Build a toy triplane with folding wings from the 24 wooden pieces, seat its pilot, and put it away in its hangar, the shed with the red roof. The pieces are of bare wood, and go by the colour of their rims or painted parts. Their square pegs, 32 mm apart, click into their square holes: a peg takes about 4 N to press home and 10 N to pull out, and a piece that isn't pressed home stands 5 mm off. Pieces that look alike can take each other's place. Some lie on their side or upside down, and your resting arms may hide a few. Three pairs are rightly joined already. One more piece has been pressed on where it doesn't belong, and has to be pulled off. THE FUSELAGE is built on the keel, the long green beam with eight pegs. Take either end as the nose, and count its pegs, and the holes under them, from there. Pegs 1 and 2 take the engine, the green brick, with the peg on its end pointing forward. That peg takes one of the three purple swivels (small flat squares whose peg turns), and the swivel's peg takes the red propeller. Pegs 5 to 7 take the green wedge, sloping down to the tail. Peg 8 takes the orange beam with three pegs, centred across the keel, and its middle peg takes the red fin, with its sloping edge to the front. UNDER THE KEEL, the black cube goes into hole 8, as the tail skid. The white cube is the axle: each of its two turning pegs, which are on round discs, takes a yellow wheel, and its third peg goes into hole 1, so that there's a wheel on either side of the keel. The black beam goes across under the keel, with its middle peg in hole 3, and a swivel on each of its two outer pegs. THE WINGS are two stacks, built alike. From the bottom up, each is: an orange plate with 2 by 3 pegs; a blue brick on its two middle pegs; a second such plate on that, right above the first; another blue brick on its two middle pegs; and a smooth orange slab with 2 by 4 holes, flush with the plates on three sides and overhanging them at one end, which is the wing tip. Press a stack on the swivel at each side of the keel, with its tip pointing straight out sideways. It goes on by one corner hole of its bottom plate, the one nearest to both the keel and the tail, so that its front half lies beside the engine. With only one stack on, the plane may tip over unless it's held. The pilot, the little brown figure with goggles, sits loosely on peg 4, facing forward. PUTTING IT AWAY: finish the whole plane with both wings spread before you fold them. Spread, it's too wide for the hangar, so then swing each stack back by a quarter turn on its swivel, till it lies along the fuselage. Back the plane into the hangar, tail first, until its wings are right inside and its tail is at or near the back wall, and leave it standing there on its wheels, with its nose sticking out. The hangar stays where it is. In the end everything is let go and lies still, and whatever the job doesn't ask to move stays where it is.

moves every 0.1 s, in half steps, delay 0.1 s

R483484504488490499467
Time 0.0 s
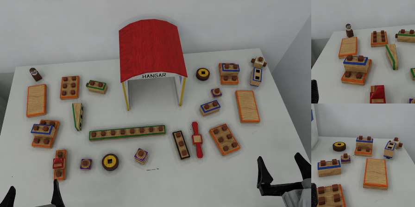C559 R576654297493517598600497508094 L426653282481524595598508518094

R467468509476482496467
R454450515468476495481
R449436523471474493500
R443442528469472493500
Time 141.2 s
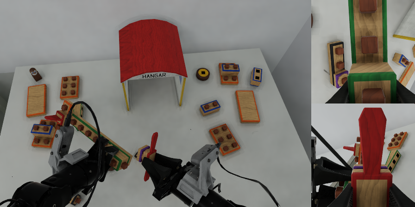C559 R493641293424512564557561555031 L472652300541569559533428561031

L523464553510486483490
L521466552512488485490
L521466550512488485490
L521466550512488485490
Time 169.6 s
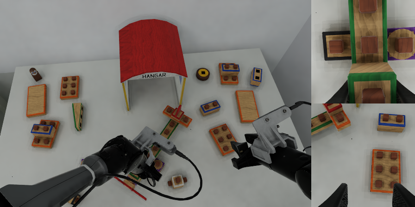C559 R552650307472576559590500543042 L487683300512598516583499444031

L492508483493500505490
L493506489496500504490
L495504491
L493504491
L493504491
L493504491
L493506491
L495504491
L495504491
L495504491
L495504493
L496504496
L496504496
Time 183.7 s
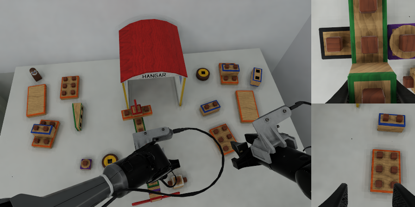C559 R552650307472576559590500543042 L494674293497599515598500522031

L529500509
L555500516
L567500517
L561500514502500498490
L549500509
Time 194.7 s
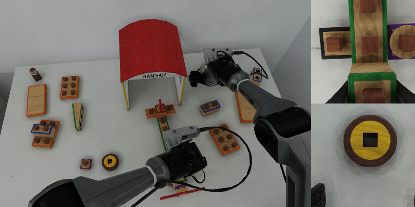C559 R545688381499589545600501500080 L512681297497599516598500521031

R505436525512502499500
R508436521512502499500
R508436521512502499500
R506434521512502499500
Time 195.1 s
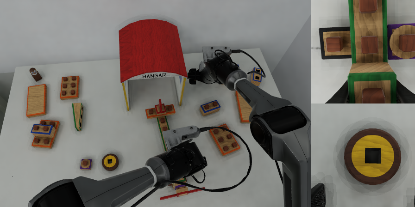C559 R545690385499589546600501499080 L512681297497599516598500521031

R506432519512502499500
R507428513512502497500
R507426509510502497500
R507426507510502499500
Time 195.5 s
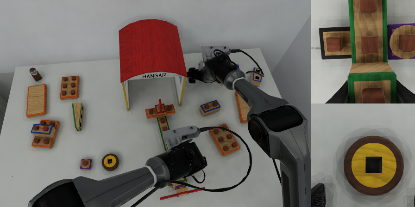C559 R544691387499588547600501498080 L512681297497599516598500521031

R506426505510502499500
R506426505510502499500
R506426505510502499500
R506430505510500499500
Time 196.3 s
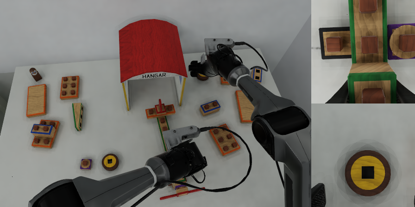C559 R545682388500586551600501497080 L512681297497599516598500521031

R500506498
R500508498
R500506498
R498504500
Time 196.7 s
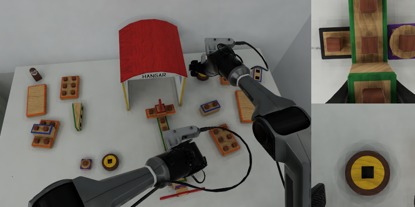C559 R545682388500586551600501497080 L512681297497599516598500521031

hold
hold
hold
hold
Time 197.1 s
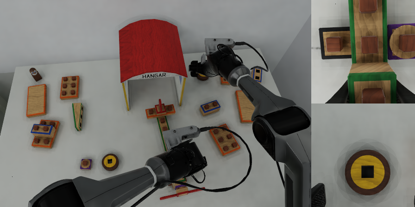C559 R545682388500586551600501497080 L512681297497599516598500521031

hold
R498502502498514500500
R498504502498528500500
R496506504498540502500
R492510503496544502500
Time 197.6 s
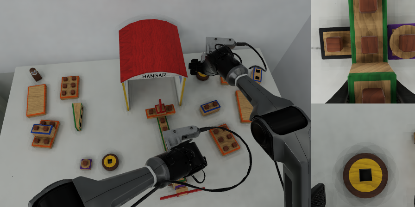C559 R545681389505586551599502488080 L512681297497599516598500521031

R499524510496530500500
R507534513496516498500
R511530511496506496500
R513528511496504496500
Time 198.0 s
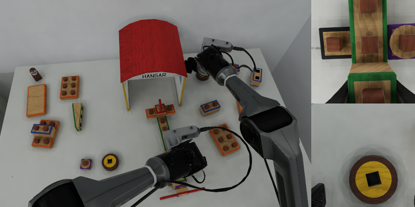C559 R543685390511586550596503474080 L512681297497599516598500521031

R515522514
R515520514
R515520512
R515518510
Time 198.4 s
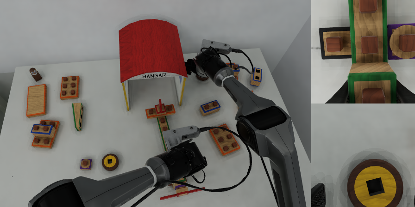C559 R544689392511586549596503473080 L512681297497599516598500521031

R513510507
R513508509
R513508511
R513510511
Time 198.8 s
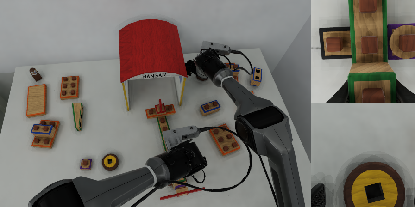C559 R544691393512587548596502473080 L512681297497599516598500521031

R511506507
R510502505
R510498505
R508496505
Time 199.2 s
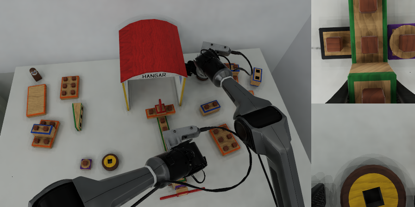C559 R545693394512587548596502472080 L512681297497599516598500521031

R508496505
R508498503
R508500501
R506502499
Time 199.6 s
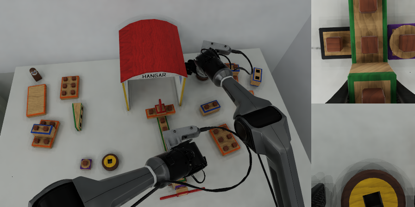C559 R545692395512586549596502472080 L512681297497599516598500521031

R504502496
hold
hold
R500500498500500500460
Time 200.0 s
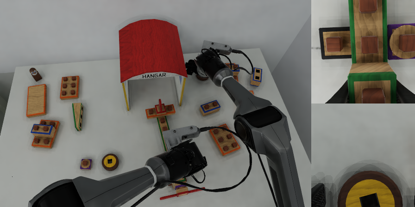C559 R546692395513586549596501472080 L512681297497599516598500521031

R500500498500500500460
R500500498500500500460
R500500498500500500460
R500500500500500500460
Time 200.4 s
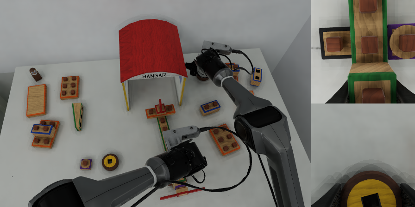C559 R546692394513586549596501472051 L512681297497599516598500521031

R498500500500500500460
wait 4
R502470500502498498490
R506440503506496499490
R506444503506496499490
R507428509514492497490
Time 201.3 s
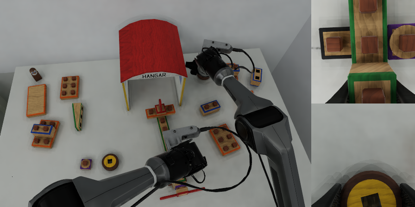C559 R546689394513586549596500473051 L512681297497599516598500521031

R513420511521488494490
R511438511519488494490
R508426515527482495490
R507418513533476493490
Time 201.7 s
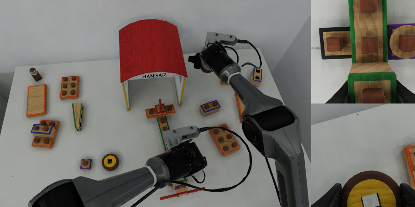C559 R548679395513582556598500478051 L512681297497599516598500521031

R501408506537470492490 L492486499498500498490
R496398502541466492490 L484470498494500497490
R487402491541464494490 L472464497492502495490
R482406484539460496490 L462466496488502495490
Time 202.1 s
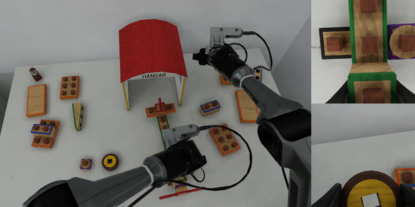C559 R549667394507571570600497493051 L511678297499599515598498520031

R475414471536460498490 L458472496487504493490
R470420463534458498490 L457478491485504490490
R463432452530458499490 L457482487485506488490
R457438445528456501490 L461484484487506487490
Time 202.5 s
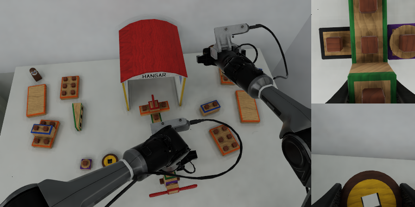C559 R547654388493557582599493514051 L505672297504600509598495518031

R466456462522468502490 L475492487491504489490
R464466458520470504490 L483494486491504489490
R461470448518468504490 L485494486492504485490
R465474452515470506490 L489496489494504485490
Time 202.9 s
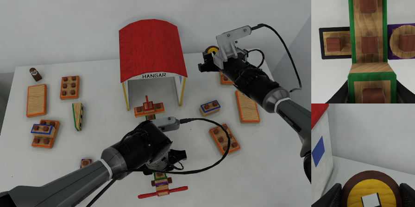C559 R543647379478549584595489531051 L499668295509599504598490515031

R461476448515468506490 L493496489495504485490
R458480439513468509490 L499496490496504483490
R458484437509470509490 L501496490496502483490
R459488433509470511490 L503496492498502482490
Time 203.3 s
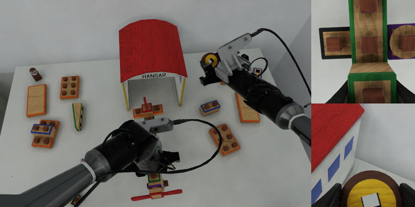C559 R539643368464543583587484546051 L496666293516599502598484512031

R461492432507470513490 L505496492498502482490
R461498428505470513490 L507496493500502482490
R461502428505470513490 L511496493500502482490
R462504426503470512490 L513496493502500480490
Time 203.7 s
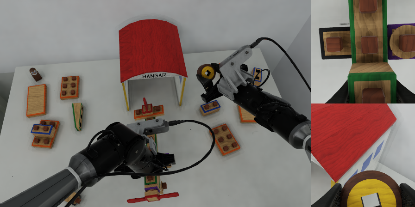C559 R534641355450538578578481560051 L495664291523597501597477508031

R464506424501472514490 L515496495502500480490
R473506453499482514490 L516500500500498484490
R475508453497482514490 L516498500501498486490
R475510447497480514490 L518498500502498484490
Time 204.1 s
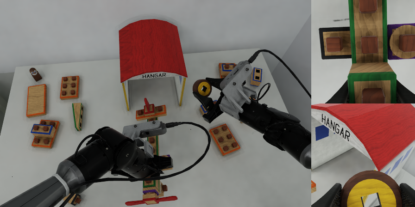C559 R530641342438535570568480570051 L495662289529596502595471505031

R471514431494476515490 L518496500504498482490
R477512455494484515490 L518498502502498484490
R479512454492484517490 L518498502502498484490
R479514448492484517490 L520496502504496482490
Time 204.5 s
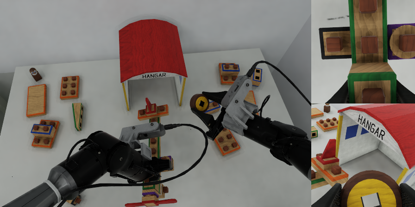C559 R527642331429533562559479578051 L495660288534594504594466503031

R477516433490480517490 L522494502504496480490
R480512458490486515490 L521496506504496484490
R480512458490486515490 L521496506504496484490
R481514450488486517490 L521494506504496482490
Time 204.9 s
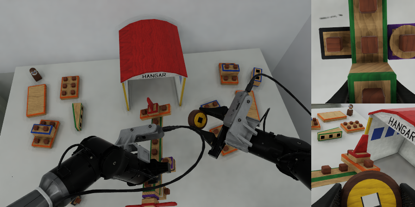C559 R524643319422532554549478584051 L496658286540592505592460500031

R481518434488482519490 L522492504506496481490
R484512458486488519490 L521496508504494484490
R484512458486488519490 L521496510506494485490
R485512450486488519490 L521494510506494483490
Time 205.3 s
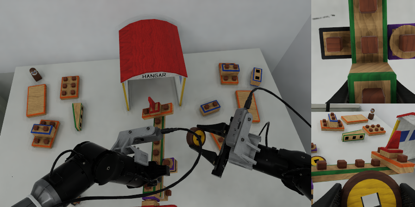C559 R523645308416531544540479589051 L496657285545589508590455498031

R485516436484484518490 L523490508508496481490
R486510460484490516490 L523494510504494484490
R486508458484488518490 L523494512506494485490
R487510452482488518490 L521492510506492483490
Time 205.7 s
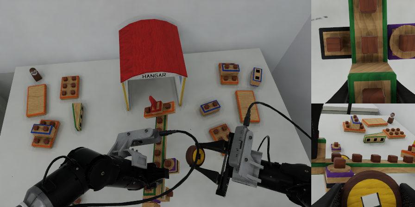C559 R521647296411530535530480593051 L497655284549586510587451495031

R487512436480484520490 L523490510508494481490
R488506461480490518490 L523492512506494485490
R490506461480490520490 L523492512506492485490
R490504461480492520490 L521492512508492485490
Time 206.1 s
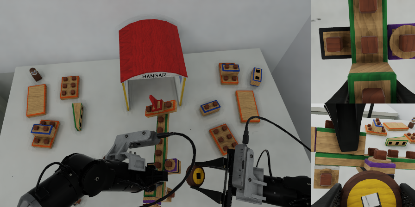C559 R521650285408529525520481596051 L497654283554583513584447493031

R490504457478492520490 L521492512508492485490
R492500465480492518490 L521492512506494485490
R490498477478496518490 L521494514505492486490
R490492495478500518490 L519488512512490481490
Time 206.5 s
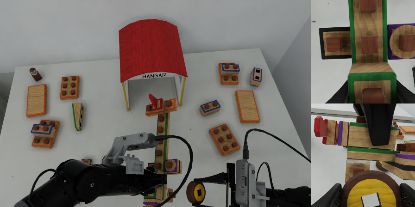C559 R520652276405527517512482598051 L498653282557581516582444491031

R491490509478504516490 L519484510517488476490
R492488515480506516490 L517480510519490474490
R492488517480506516490 L513486513518488478490
R492486517480506516490 L506492517518486480490
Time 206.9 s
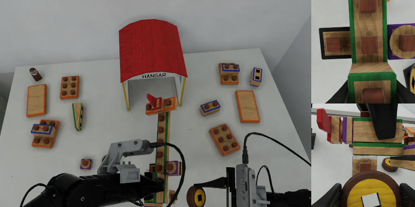C559 R520653274405527515511483598051 L498651280564574523577438486031

R492486519478508516490 L502496516516484482490
R494486519482508514490 L498498518516482484490
R496490520485508512490 L500496520514484485490
R496494516487506509490 L503498524509486491490
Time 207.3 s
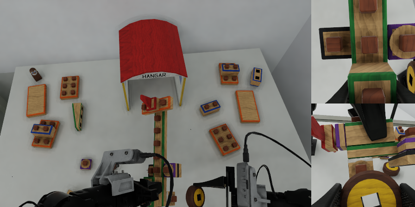C559 R520651274404524515512486598051 L497650279568566530573433483031

R497496510493504505490 L507498527505488494490
R500498504 L507498527502488496490
L507500527500488496490
L507500527500488496490
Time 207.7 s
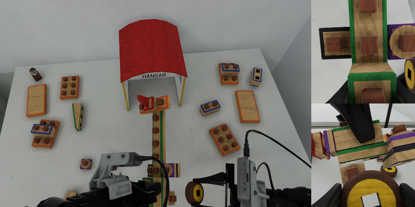C559 R519650276404521517515491598051 L497650279569564533571432482031

L508502523500490496490
L506502517500494498490
L503500508
L502500504
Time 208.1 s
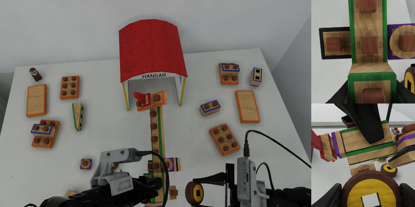C559 R519651276404522517515491598051 L497650281569563536571431486031

hold
hold
hold
hold
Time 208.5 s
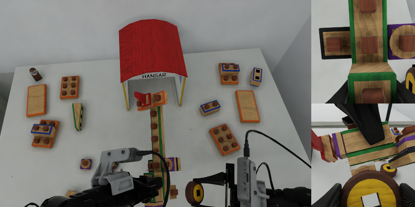C559 R519651276404522517515491598051 L497650282568563536571431485031

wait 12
R488494499
R478490502
R481492508
R486498523499510494490
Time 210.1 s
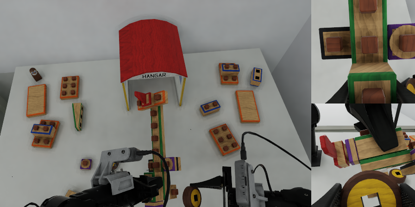C559 R517649273402519511510493599051 L498650282569563536571431485031

R489502531499514492490
R487502531499514490490
R489502531499514492490
R489508531501512492490
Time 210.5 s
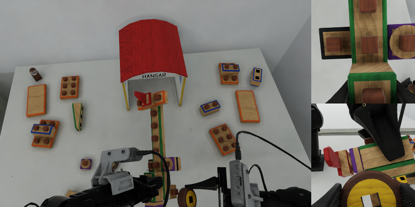C559 R514648272402519510509494599051 L498650282569563536571431485031

R490514533501512492490
R492514533505512492490
R497512530505512492490
R499510528505512492490
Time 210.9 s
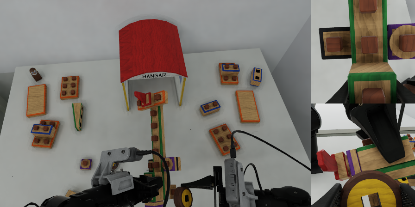C559 R512649273402519510510496599051 L498650282569563537571431485031

R501510524505510490490
R504510523505510490490
R504510521505510490490
R504510521505508490490
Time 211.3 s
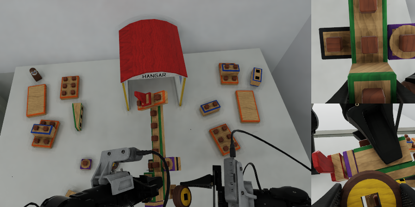C559 R512649274403519512511495599051 L498650282569563537571431485031

R504508521503508492490
R503504514503506494490
R501502508
R502502504
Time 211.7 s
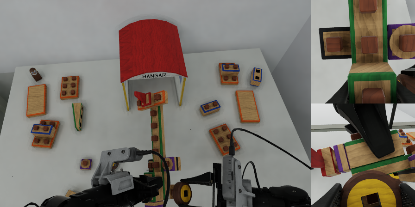C559 R512650276404522515514494599051 L498650282569563537571431485031

hold
hold
hold
hold
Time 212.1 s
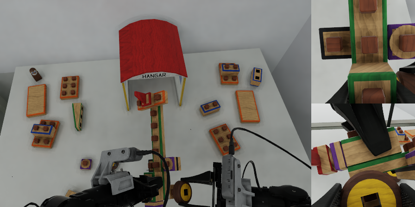C559 R512651277404523516515494599051 L498650282569563537571431485031

R498496498502498502490
R496494500
R494496499504500504490
R492500499
R494502501
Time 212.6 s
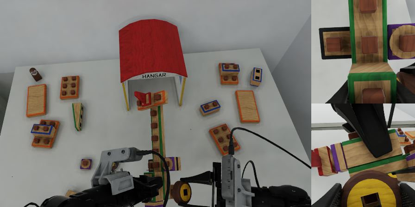C559 R512650276404522516514493599051 L498650282569563537571431485031

R498506502
R500506500
R500506498
R500506496
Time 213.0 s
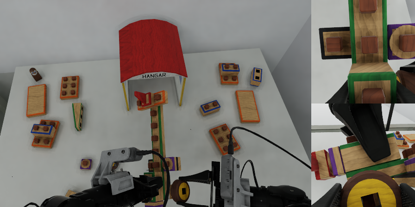C559 R511650277404521516515492599051 L498650282569563537571431485031

R500506498
R502506498
R502506498
R500504496
